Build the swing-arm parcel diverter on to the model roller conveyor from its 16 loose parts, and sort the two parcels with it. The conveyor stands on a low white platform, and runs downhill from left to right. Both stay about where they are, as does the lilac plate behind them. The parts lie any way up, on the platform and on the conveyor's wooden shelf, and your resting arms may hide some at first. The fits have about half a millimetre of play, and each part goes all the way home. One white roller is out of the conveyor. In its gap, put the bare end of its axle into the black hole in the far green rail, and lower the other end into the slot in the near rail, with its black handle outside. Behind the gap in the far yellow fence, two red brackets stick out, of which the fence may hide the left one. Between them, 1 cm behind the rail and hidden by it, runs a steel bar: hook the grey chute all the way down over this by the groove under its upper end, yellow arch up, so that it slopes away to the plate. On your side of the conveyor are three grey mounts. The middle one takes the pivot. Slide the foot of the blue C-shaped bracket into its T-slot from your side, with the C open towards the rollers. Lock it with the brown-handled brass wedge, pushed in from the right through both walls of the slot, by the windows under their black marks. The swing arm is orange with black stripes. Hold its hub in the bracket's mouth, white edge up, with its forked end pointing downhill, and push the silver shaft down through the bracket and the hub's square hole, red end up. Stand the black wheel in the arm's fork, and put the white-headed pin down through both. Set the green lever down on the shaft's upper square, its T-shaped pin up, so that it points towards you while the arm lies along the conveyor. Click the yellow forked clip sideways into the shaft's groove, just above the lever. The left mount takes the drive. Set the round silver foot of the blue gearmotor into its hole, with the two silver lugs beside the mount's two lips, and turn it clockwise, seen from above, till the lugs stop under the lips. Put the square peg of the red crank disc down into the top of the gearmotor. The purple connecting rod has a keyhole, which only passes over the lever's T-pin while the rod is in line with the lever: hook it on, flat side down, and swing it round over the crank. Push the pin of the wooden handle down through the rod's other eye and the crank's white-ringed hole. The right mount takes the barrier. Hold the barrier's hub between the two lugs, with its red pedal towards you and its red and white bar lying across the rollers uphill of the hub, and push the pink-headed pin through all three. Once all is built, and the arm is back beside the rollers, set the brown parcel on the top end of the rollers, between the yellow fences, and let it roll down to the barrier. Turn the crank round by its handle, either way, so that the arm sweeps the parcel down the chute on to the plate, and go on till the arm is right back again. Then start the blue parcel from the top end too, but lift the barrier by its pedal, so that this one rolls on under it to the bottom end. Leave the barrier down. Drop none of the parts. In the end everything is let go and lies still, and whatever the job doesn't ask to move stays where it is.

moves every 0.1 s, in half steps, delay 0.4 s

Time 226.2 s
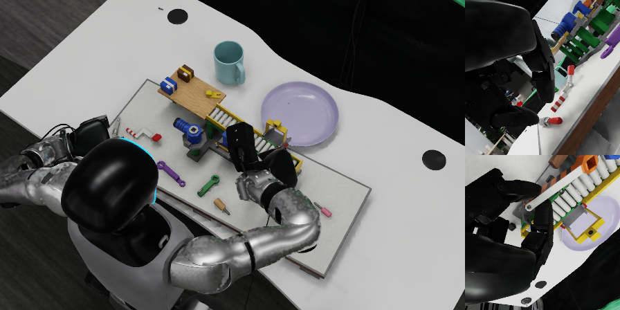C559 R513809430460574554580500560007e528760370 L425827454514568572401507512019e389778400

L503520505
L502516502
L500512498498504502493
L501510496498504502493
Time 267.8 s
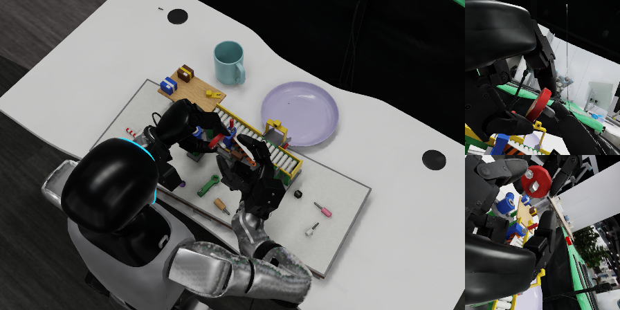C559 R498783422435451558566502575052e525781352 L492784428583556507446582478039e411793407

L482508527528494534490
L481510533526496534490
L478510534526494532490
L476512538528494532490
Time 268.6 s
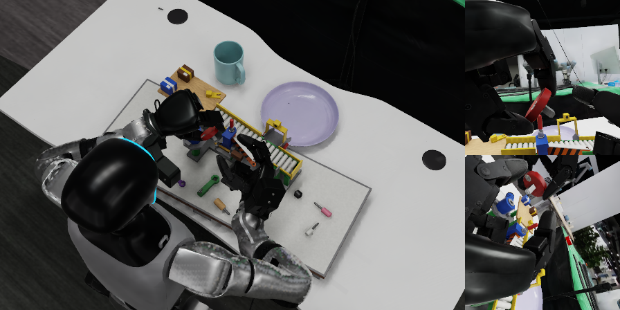C559 R498783422435451558566502575052e525781352 L486787435554578532418557499039e408785415

L474518544528494534490
L475520542528492532490
L477520540528492532490
L484512529520494523490
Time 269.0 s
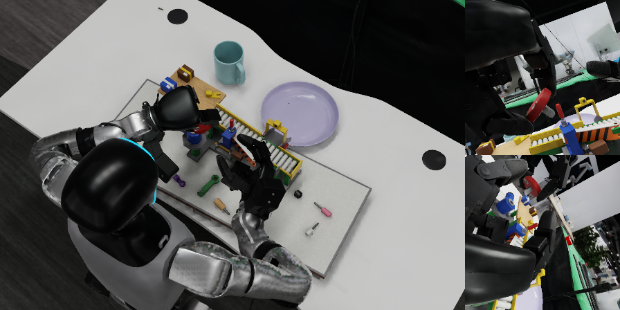C559 R498783422435451558566502575052e525781352 L482790442536581546408538505039e407780419

L486512526518494520490
L487514524518494520490
L489512524520494521490
L492506519514496513490
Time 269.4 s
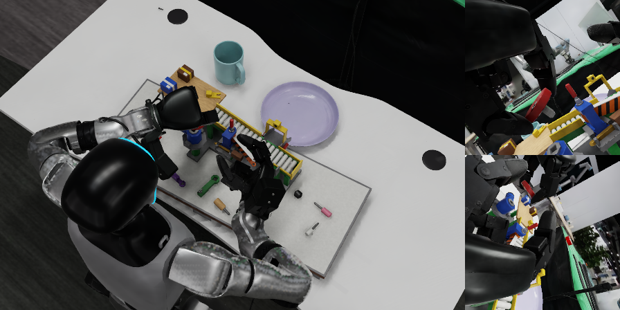C559 R498783422435451558566502575052e525781352 L479794447521579558402520508039e407777421

L492506517512496511490
L495508515514494513490
L495510515515494515490
L495510515515494515490
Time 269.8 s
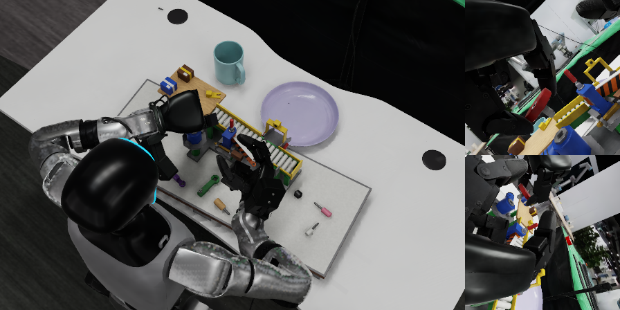C559 R498783422435451558566502575052e525781352 L477796448512576564401510508039e407777421

L495508515514494511490
L495502513509496506490
L495496513505496503490
L495492513
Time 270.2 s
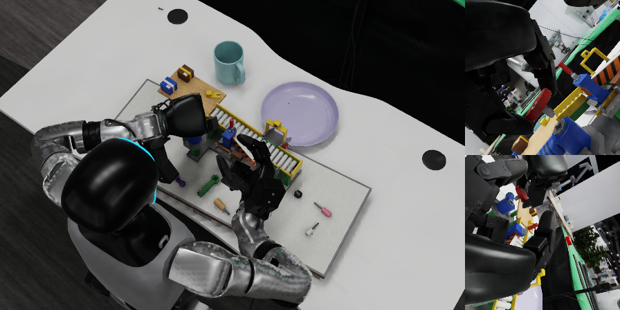C559 R498783422435451558566502575052e525781352 L477799449505572570400500507039e408777422

L498494512
L498494512
L498494510
L498494508
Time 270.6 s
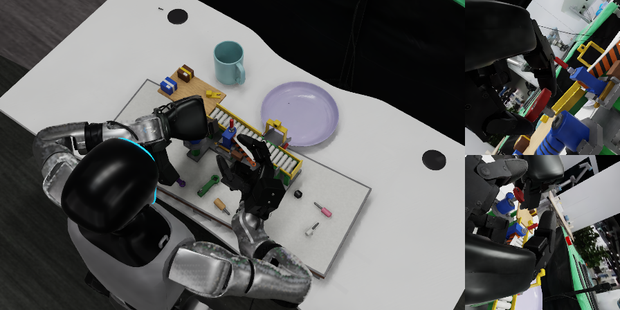C559 R498783422435451558566502575052e525781352 L476800449502570571400497507039e409777422

L499496506
hold
hold
hold
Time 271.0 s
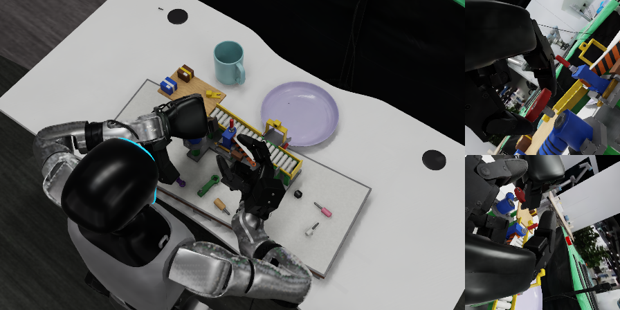C559 R498783422435451558566502575052e525781352 L476800450501569572400496505039e409777422

hold
L500498500502500498490
L500496498
L500502498
L500508498
L498514498
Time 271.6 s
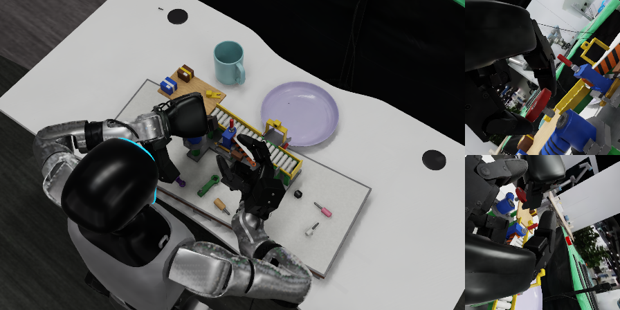C559 R498783422435451558566502575052e525781352 L476799451501569573400496505039e409777422

L498518498
L501514496
L501510496
L501506496
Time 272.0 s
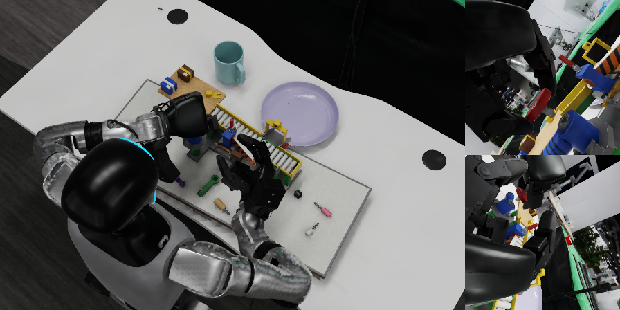C559 R498783422435451558566502575052e525781352 L476799451502568574400497505039e409777422

L501506496
L501506496
L501506496
L499504496
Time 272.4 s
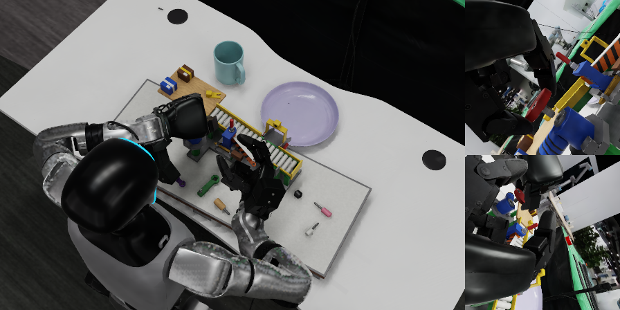C559 R498783422435451558566502575052e525781352 L476801451501568573400497505039e409778421

hold
hold
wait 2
L500502500
L500504500
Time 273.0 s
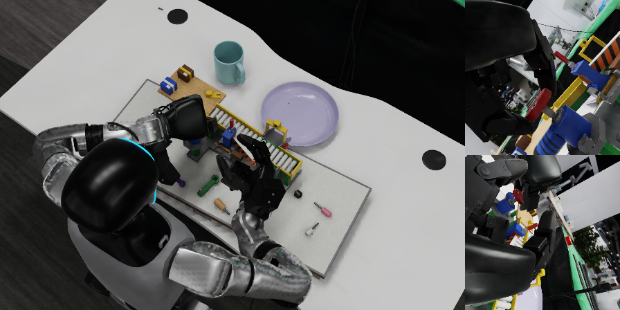C559 R498783422435451558566502575052e525781352 L476801451501568573400497505039e409778421

L500506500
L500506502
L500508502
L500512502
L500514500
L500514502
L500514502
L500516502
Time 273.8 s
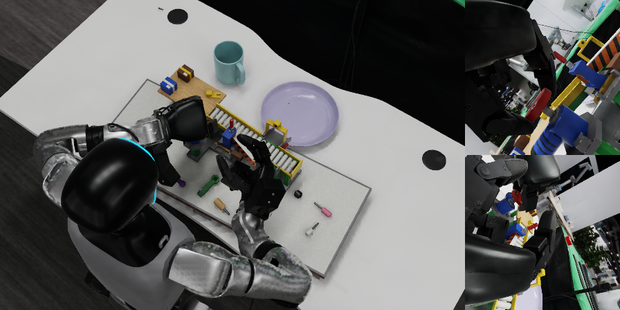C559 R498783422435451558566502575052e525781352 L476803450502568573400497505039e409779421

L500510500
L500506500
L498506500
L498506500
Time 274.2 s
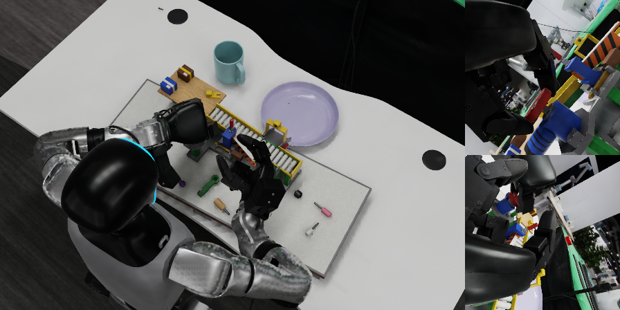C559 R498783422435451558566502575052e525781352 L476805451502568573400497505039e409780420

L498506500
L498506500
L498504500
L498504500
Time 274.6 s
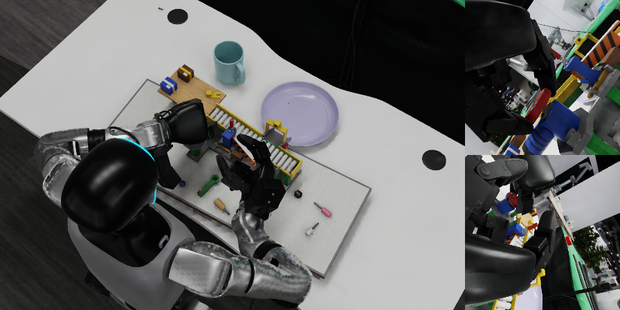C559 R498783422435451558566502575052e525781352 L476805451502568573400498505039e409780420

L498504500
L498504500
L498504500
L500504500
L498504500
L498504500500500502522
L498504498499500504522
L498504498499500504519
L502496500500500498512
L504494501503500496509
L504494501503500496507
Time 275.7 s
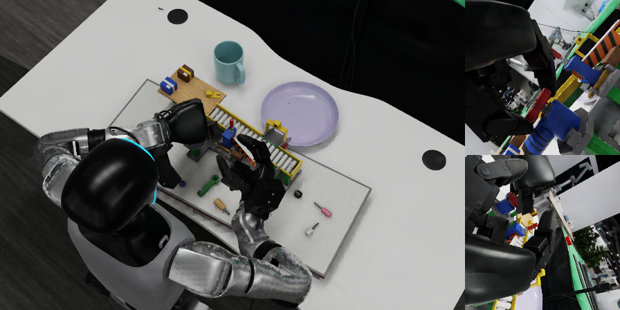C559 R498783422435451558566502575052e525781352 L476806451502568573400497505041e409780420

L502494502502500498506
L502496500500500500506
L500496500500500500505
L500496500500500500505
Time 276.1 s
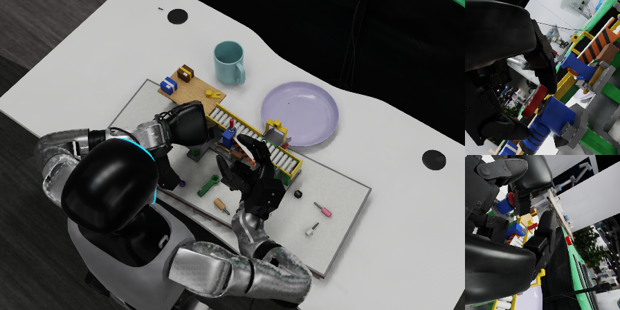C559 R498783422435451558566502575052e525781352 L476806451501568573400496505050e409780420

L500498500500500500505
L500500502500500500505
L500500502500500500505
R503496496495500485500 L500490502500500500505
R506490491490502469500 L500482502500500500505
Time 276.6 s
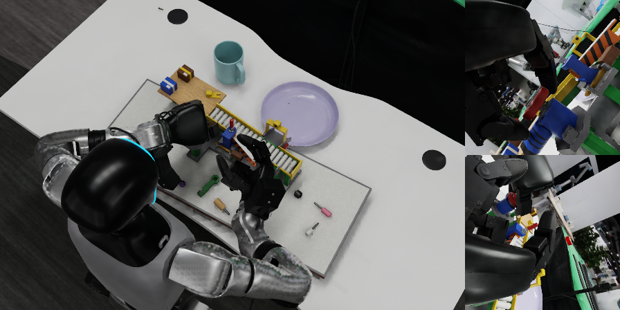C559 R498783422435451558566502575052e526780351 L476806450501568573400497505051e409780420

R510484484486506460500 L500466500500500500505
R509482477484510462500 L500454498498500500505
R515486477481516465500 L486450497502512490496
R519488477480520467500 L472452496506522483500
R522496482479524473496 L448466493507528477486
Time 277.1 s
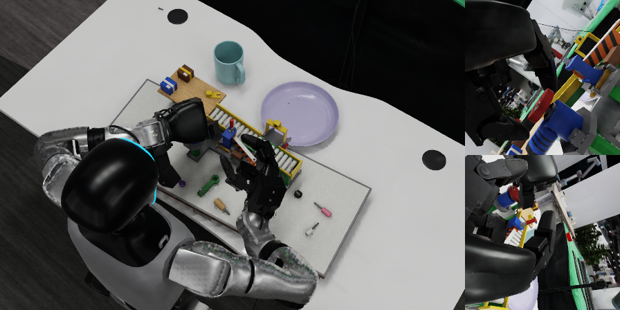C559 R501782421430464562568495573052e529775349 L476803451501567574400496505051e408778421

R526502485480526477500 L439474491505528475487
R519506490485518485500 L451482492505522478491
R524510493485520485500 L454494494507522477484
R528516494483524484500 L444514496507522477486
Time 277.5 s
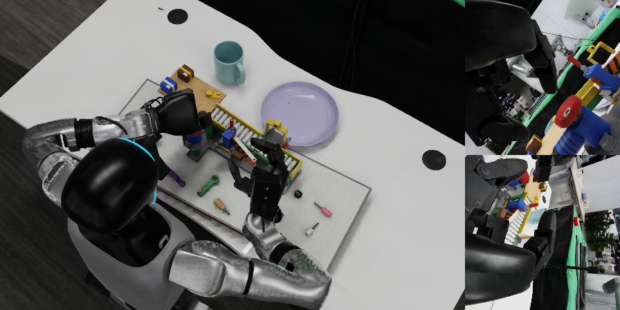C559 R506779417434486574575489565052e532766344 L470795451512564575401502514048e402772419

R526514495484520487500 L444520503506516483490
R529524496480524488500 L458518505508518481494
R539532498476530489500 L464526505509522477500
R545544499470534489493 L471526504507514487500
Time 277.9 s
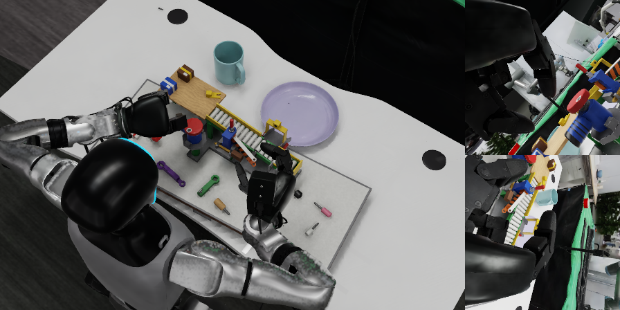C559 R510780415444499583582486556052e533762342 L459796449531560573405514529030e392766414

R547552502468534489493 L481520502501506496500
R546560506467534491493 L490512498
R548566506467536491500 L492510498
R550568506464536495495 L494508499
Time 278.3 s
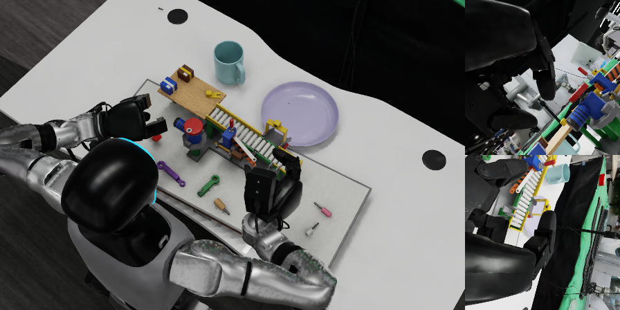C559 R516784415458514590589486544050e533762343 L454799450546551572412524540025e389765411

R550570506462534494500 L494508499
R549574508462534496495e483558513 L494508499
R547572510464534497500e450618494 L496506499
R552560513464534497495e426632503
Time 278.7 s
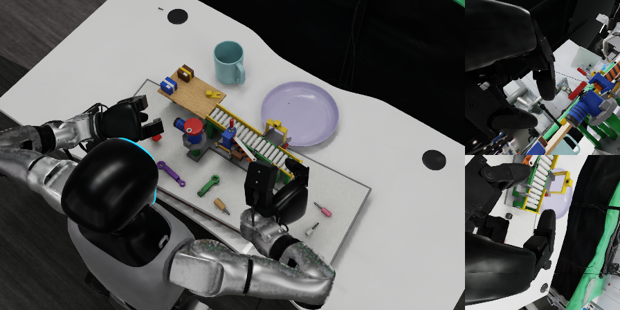C559 R522794416477532592595490528043e532767346 L453799450548551572412524541025e389766410

R570538519466534489500e428590530
R567542510463530490500
R547552502462524498500
R531542498469516500500
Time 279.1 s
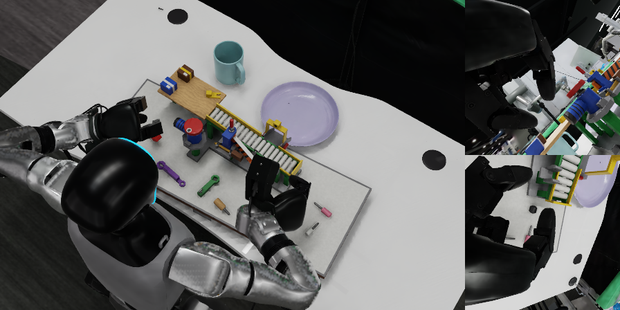C559 R525810418489553584599499514039e525780349 L453800450547552572412524541025e389766410

R520532500473514501500
R512530501475512501500e474508537
R510526502477510501500
R512522501480506500500
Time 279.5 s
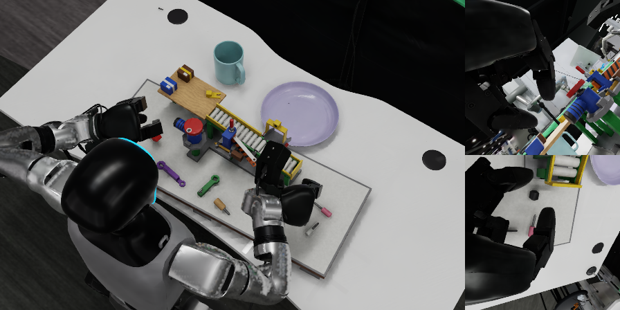C559 R533818420502569573600498499037e516790356 L453800450547552572412524540025e389766410

R504514501487502501500
R499512504487502503500
R497512505485504503500e477500532
R496514507481504504500e473496539
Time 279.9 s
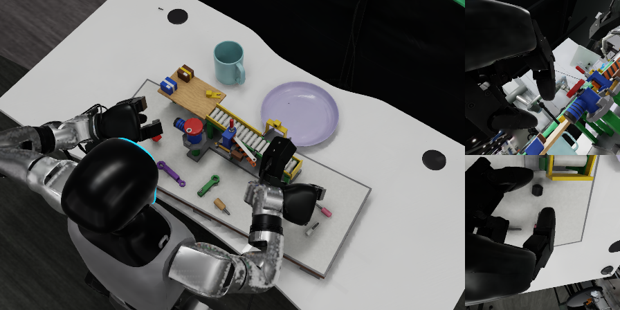C559 R535822420506577564600499493037e512791362 L453800450547552572412524540025e389766410

R502516502477504501500
R506510499482504500500
R498506500490500500500
R495500503
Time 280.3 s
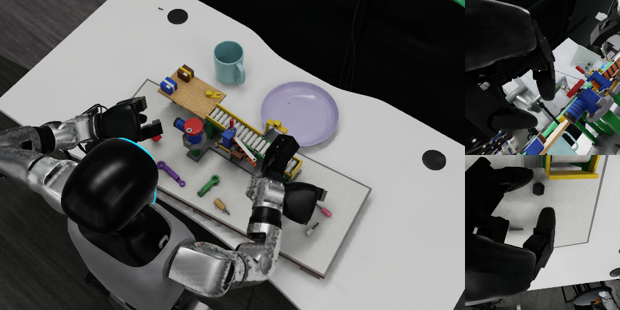C559 R535825420506582557599501489037e510790366 L453800450547552572412524540025e389766410

R494496507
R494496509
R494496509
R494498507
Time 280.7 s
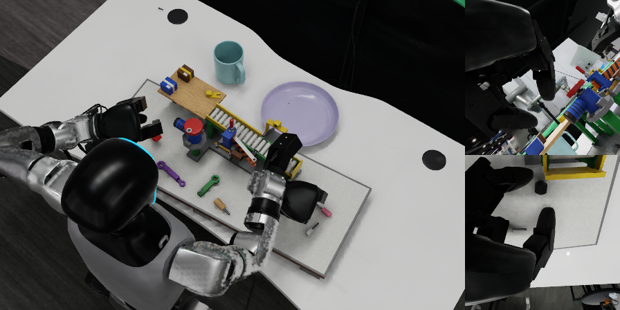C559 R536827420506587550599502485037e508789370 L453800450547552571412524540025e389766410

R495498505
R497498504
hold
hold
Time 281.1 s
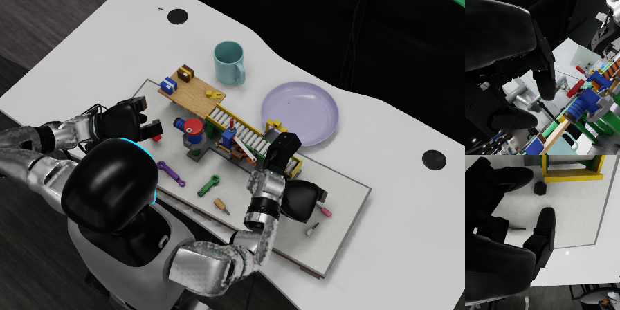C559 R536827420506587549599501486037e508789370 L453800450547552571412524540025e389766410

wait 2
R500500498498486500500
R502500498496472499500
R503500496495462497500
R499506496494458499500
R496506497494458499500
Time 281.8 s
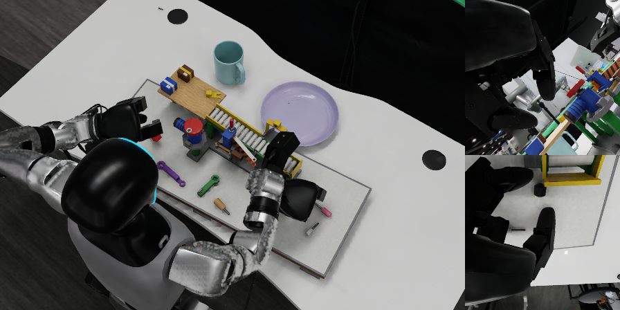C559 R536826421505587549599500489037e509789369 L453800450547552571412524540025e389766410

R496506497494460499500
R498502500496460499500
R502500500496460499500
R502500500496460499500
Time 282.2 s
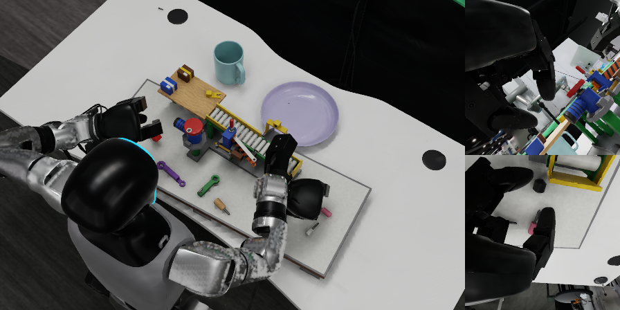C559 R537826420495589546599499513037e515787366 L453800450547552571412524540025e389766410

R502500500496460499500
R504500501496460497500
R504500501496462497500
R506500499496462497500
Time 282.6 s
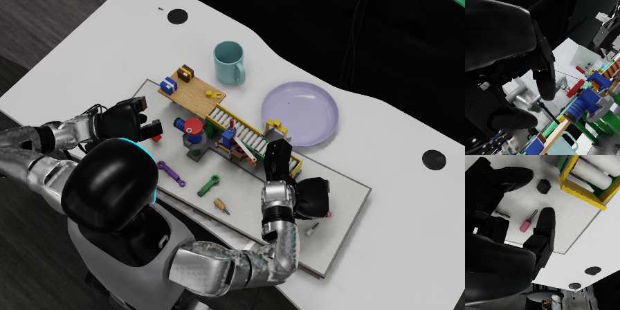C559 R537827419486590541594499535037e520783363 L453800450547552571412524540025e389766410

R508498500498462500500
R508496502500476500500
R507496504502490498500
R512494502
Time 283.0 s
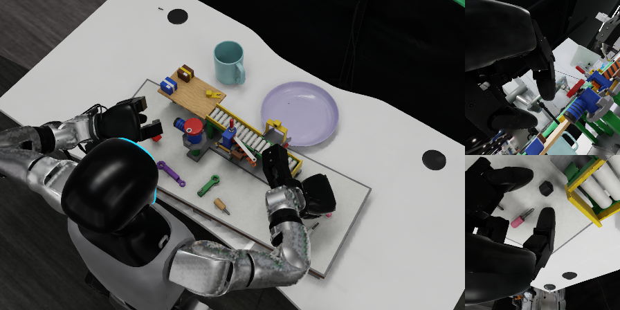C559 R537828419476592532581500559037e525778360 L453800450547552571412524540025e389766410

R514492503
R514492501
R514492501502506498500
R512492502
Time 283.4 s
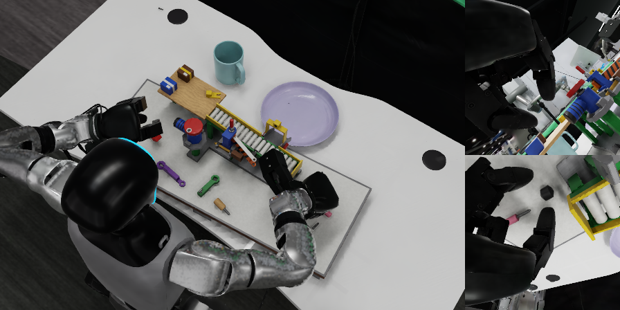C559 R536828419472592528572501569037e527776359 L453800450547552571412524540025e389766410

R510496500
R506498501
hold
hold
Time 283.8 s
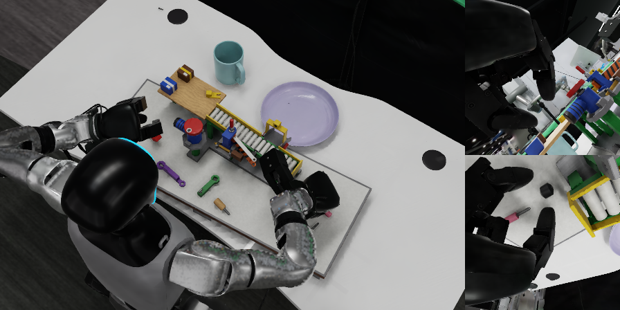C559 R537827419473592529573500568037e527776359 L453800450547552571412524540025e389766410

hold
hold
R495508503500488500500
R492516507500480500500
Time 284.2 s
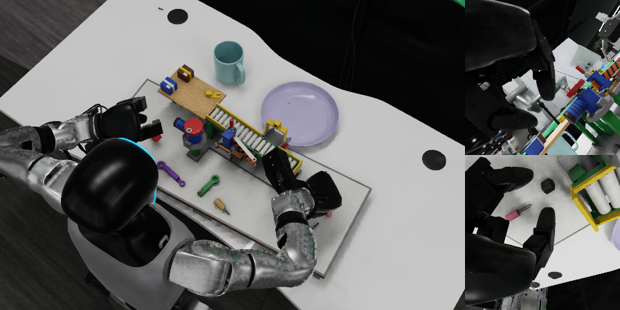C559 R538827419474592529574500567037e527776359 L453800450547552571412524540025e389766410

R492516507500482500500
R493516505500490500495
R491516504500492502495
R491516504500494500500
R494518501
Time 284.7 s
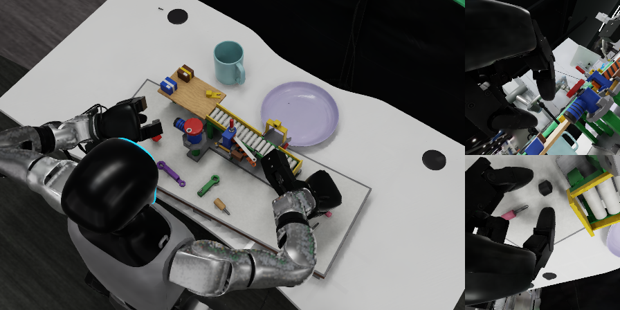C559 R538829420472592527569500572037e527776359 L453800450547552571412524540025e389766410

R494520501
R496516499
R498512498498500500492
R499510496498500502492
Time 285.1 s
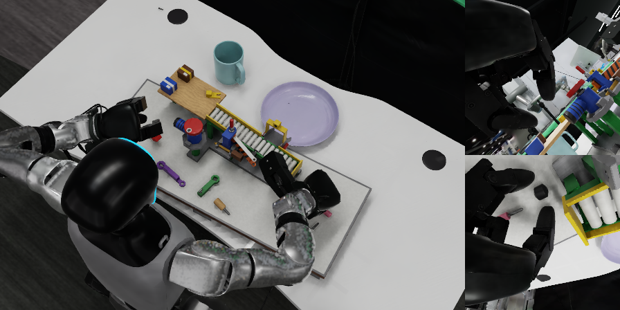C559 R537830421470592527566499575033e526777360 L453800450547552571412524540025e389766410

R497508495498498502471
R496508497498498502475
R495506497498498500486
R497506495498500500489
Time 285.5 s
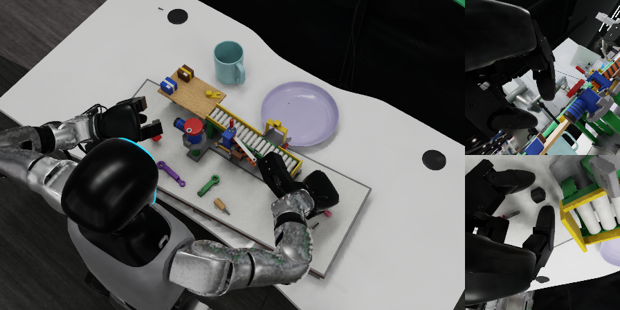C559 R537832421471592527567499574027e525778361 L453800450547552571412524540025e389766410

R497506495498500500489
R497506495498500502489
R497506495
R497506495
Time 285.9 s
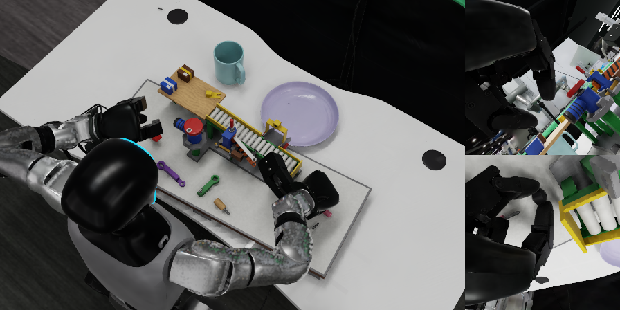C559 R537832421470592527566499575015e525778361 L453800450547552571412524540025e389766410

R497504495
R497504495
R496504497
R498504498
R498504498
R498504498
R498504498
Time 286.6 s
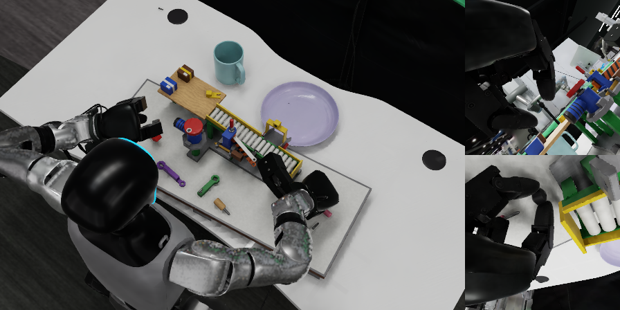C559 R537832421471592527566499575015e525778361 L453800450547552571412524540025e389766410

R498504498
R498504498
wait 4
R498494498
R498486498
R500466500
R504448503
R509424508511492488490
R510408512519486479490
R510388510522480474490
R510370510522480472490
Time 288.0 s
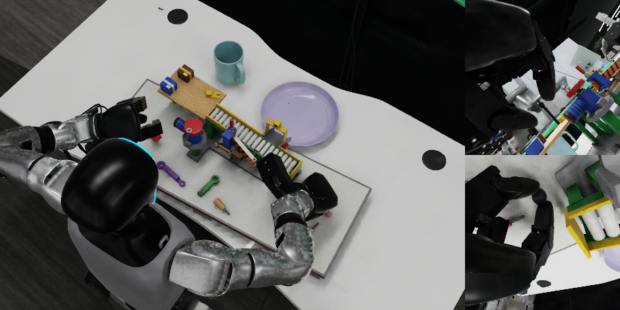C559 R536831418469592522567504575015e527776359 L453800450547552571412524540025e389766410

R511356508523478470490
R502352509522478472490
R495352515523476470490
R485352521523474468490
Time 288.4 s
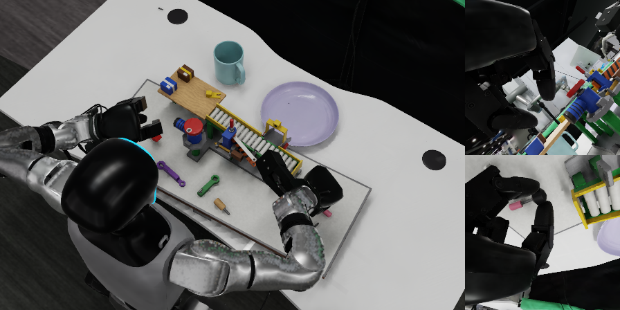C559 R538818417476594524561495579015e530769355 L453800450547552571412524540025e389766410

R473372533523474466490
R462392543524474464490
R450430553524474464490
R445456558523476466490
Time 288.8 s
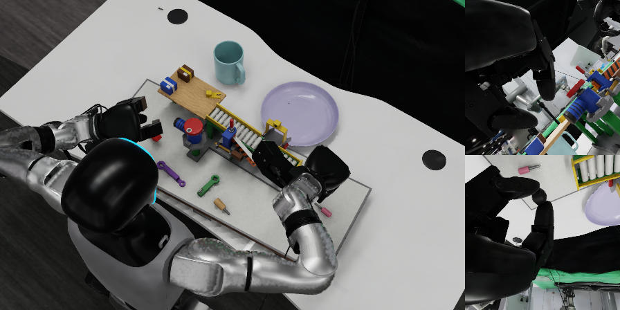C559 R537793417488595530546478586015e534757350 L453800450547552571412524540025e389766410

R459470551522482472490
R468476546522486474490
R472480545521488476490
R473482543521488478490
